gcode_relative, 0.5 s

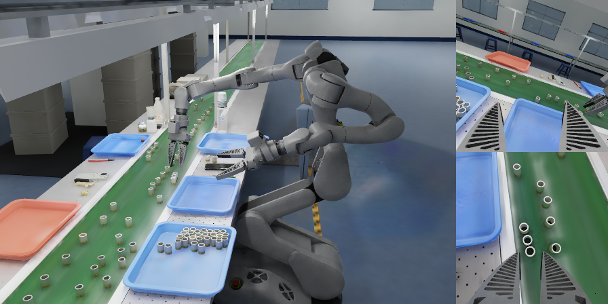R 621 -72 61, 7 33 -94, 99 -17 1, 41. L 356 259 201, 94 0 -35, 11 -94 31, 118. Camera 108 1776 819, 13 -93 -34, -99 -14 0

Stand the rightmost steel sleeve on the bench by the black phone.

T1 G91 G1 X3.1 Y8.7 Z-36.2 A0.0 B0.0 C0.0 S40.2
